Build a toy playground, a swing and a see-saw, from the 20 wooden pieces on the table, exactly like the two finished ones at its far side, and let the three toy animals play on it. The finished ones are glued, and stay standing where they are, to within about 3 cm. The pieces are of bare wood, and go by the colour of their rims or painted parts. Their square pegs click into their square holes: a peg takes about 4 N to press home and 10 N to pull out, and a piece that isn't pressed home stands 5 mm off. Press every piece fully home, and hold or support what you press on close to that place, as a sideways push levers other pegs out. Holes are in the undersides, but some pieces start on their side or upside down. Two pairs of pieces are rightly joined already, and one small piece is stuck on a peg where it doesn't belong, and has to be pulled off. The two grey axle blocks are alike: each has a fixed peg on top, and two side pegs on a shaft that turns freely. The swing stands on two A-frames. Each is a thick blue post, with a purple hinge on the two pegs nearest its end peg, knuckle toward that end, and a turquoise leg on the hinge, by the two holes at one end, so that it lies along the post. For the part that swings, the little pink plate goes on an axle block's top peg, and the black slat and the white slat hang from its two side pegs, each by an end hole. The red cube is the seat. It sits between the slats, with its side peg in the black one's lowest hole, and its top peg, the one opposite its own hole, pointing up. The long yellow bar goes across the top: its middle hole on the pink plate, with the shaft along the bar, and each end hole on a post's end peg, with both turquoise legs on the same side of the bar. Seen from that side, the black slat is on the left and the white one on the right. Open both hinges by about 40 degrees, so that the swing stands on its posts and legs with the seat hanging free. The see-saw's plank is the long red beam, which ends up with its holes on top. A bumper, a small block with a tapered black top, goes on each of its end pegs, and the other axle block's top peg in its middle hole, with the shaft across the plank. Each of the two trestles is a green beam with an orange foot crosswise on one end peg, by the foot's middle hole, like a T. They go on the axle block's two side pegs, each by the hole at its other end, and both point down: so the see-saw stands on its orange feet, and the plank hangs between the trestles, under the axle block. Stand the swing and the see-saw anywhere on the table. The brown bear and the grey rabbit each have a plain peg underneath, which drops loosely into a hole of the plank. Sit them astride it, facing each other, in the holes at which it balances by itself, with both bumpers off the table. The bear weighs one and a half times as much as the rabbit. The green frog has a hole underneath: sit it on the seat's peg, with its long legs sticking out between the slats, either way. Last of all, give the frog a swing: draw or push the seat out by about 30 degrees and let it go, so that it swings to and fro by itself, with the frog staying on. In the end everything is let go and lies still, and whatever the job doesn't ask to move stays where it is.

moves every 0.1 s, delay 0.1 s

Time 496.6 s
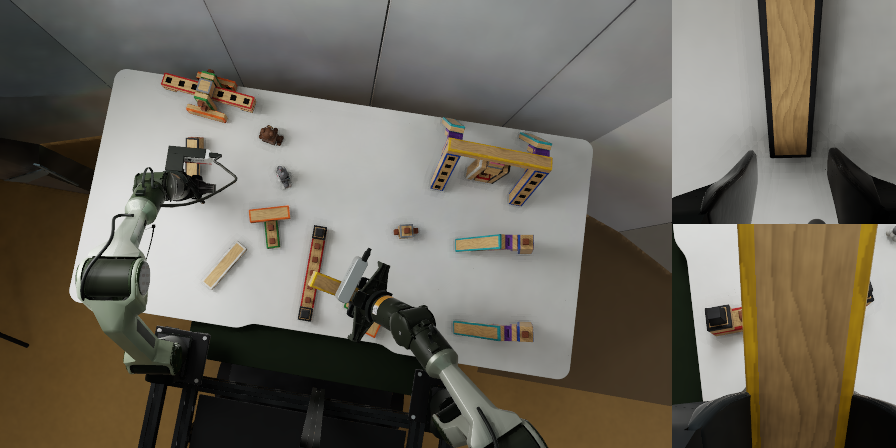C584 R506786245454586524538495592031 L411818308502599516600499495046

L501507506
L501508506
L501508506
L502508506
L502505506
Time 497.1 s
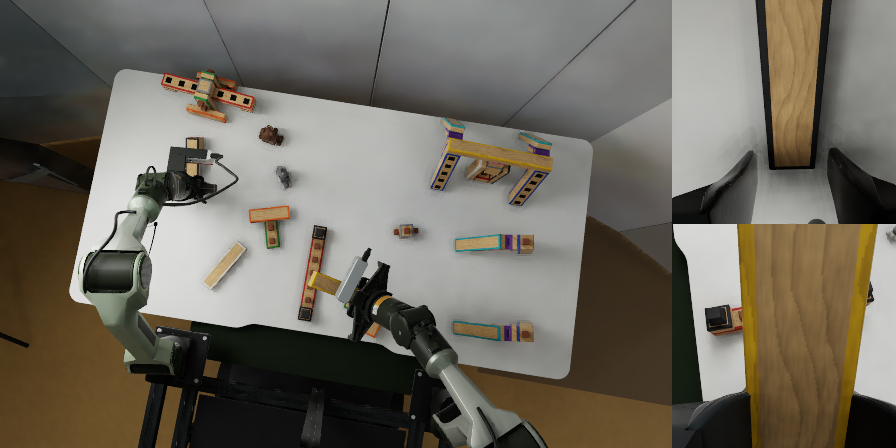C584 R506786245454586524538495592031 L411822308502599516600499495046

L501503506
L501500506
L501499505
L501499505
L501499505
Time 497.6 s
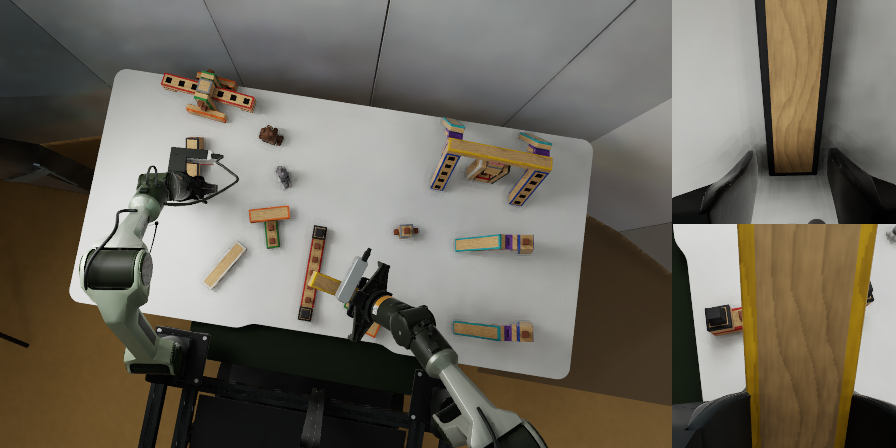C584 R506786245454586524538495592031 L411823308502599516600499495046

L501499505
L501499503
hold
hold
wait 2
L500500501500501500460
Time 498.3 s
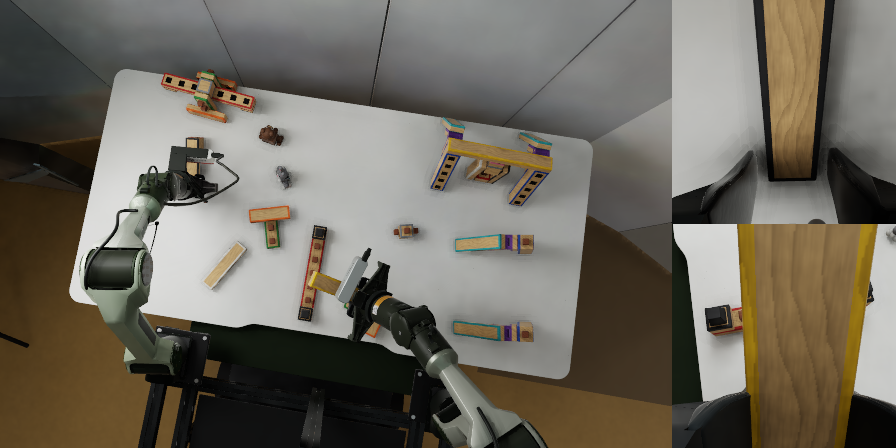C584 R506786245454586524538495592031 L411822309502598518600499495046

L500500501500501500460
L500500501500500500469
L500500501500500500470
L500500500500500500470
L500499500500500500470
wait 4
L503488499500499499490
L505476499500498498490
L521467495499493493490
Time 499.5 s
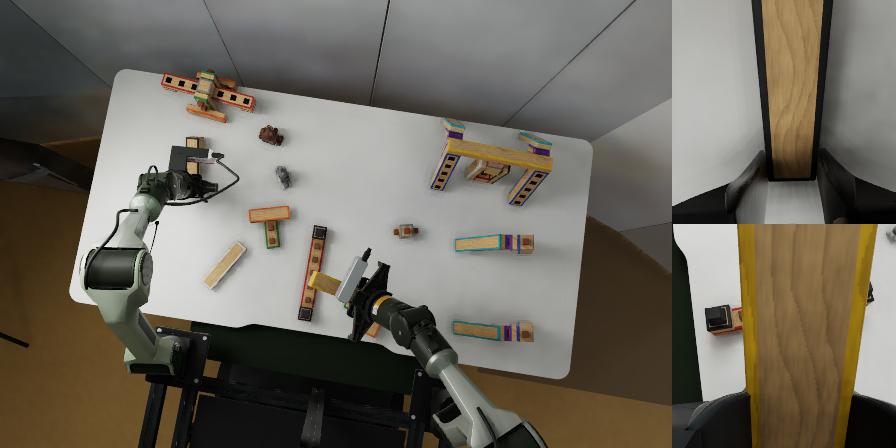C584 R506786245454586524538495592031 L412821309502598518600499494031

L535463493499488488490
L543468489497486484490
L543473486496486484490
L535480487496488486490
L535482486495489487490
